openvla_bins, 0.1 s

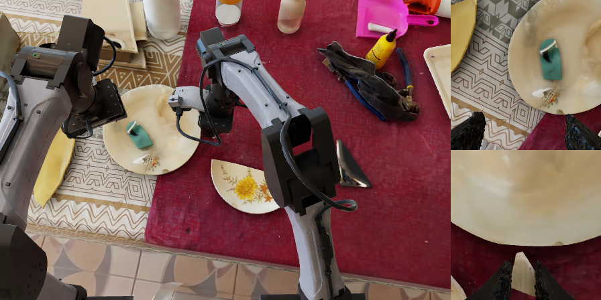R -34 -44 953, -23 50 84, 10 -84 53, 20. L -231 -57 799, -4 18 98, 92 -37 10, 60. Camera 903, 5 -37 -93

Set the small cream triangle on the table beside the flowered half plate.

139 130 128 129 128 127 42 133 128 139 124 126 120 155
